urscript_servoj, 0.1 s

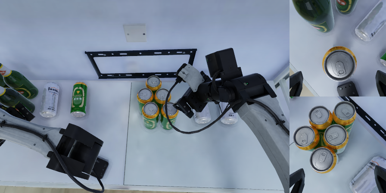R joints 38 103 102 -59 -21 -29, 311 10 236, 15 57 -81, 96 -28 -2, 98. L joints 94 57 63 -74 10 22, 12 514 205, 13 38 -91, 94 -33 0, 98. Camera -1 3 787, 42 21 -88, 37 -93 -5
servoj([0.6602, 1.7974, 1.7872, -1.0311, -0.3684, -0.5146]) # right
rq_move(1) # right
servoj([1.6485, 0.9950, 1.0951, -1.2889, 0.1665, 0.3892]) # left
rq_move(0) # left

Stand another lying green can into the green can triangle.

servoj([0.6103, 1.9408, 1.9404, -1.2418, -0.2492, -0.3281]) # right
